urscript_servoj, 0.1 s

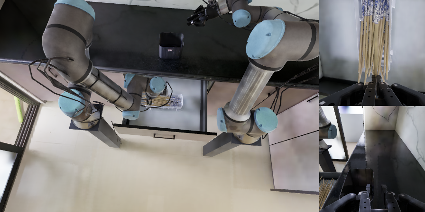R joints 91 -71 103 -119 -35 87, 554 -84 214, -4 82 -57, 100 5 0, 26. L joints -1 -74 139 -142 -79 176, 179 122 -48, 20 21 -96, -98 -2 -20, 4. Camera -304 28 1054, 36 1 -93, 9 -100 2
servoj([1.5938, -1.2415, 1.7964, -2.0818, -0.6114, 1.5180]) # right
rq_move(180) # right
servoj([-0.0158, -1.2919, 2.4210, -2.4749, -1.3770, 3.0667]) # left
rq_move(243) # left

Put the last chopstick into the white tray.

rq_move(181) # right
servoj([-0.0149, -1.2726, 2.4202, -2.4901, -1.3770, 3.0670]) # left
rq_move(255) # left
